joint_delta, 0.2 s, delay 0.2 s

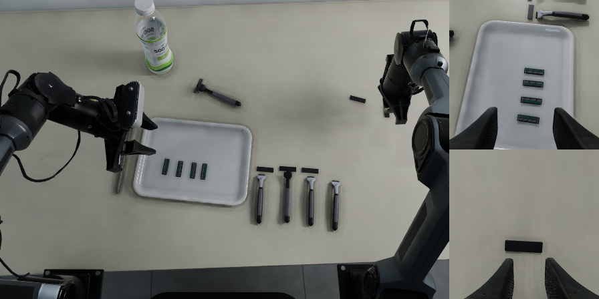R joints -9 125 -90 -11 60 89, 413 -405 48, -1 -18 -98, -100 4 0, 27. L joints -5 95 -61 -43 65 106, 286 134 165, 0 -61 -79, -100 3 -2, 48. Camera -6 -13 863, 36 0 -93, -2 -100 -1

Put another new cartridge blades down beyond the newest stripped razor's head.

R499509470488524538501 L502497503494506504499
